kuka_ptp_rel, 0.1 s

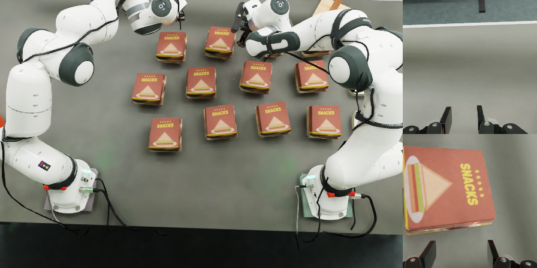R joints 14 33 13 -110 -5 166 -48, 646 -178 127, 33 26 -91, 93 -26 27, 64. L joints -28 42 -3 -89 46 154 -67, 719 146 144, 57 1 -82, 0 -100 -1, 34. Camera -222 -20 1242, 33 1 -94, 3 -100 0

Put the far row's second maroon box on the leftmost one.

L: PTP_REL {A1 -0.06, A2 0.22, A3 -0.10, A4 0.25, A5 -0.83, A6 -0.04, A7 2.26}
L: GRIP(33.8)
